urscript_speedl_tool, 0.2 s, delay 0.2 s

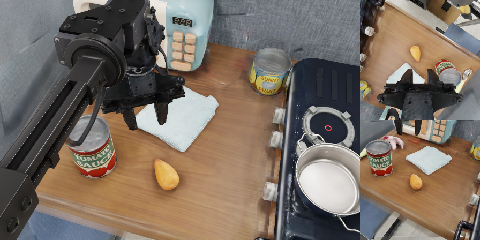R -42 407 291, 3 100 0, -97 3 -24, 27. Camera 576, 0 82 57, 100 0 0

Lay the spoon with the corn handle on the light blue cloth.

speedl(in_tool([-0.124, 0.212, 0.071, -0.09, 0.04, 0.47]), a=5)
rq_move(121)
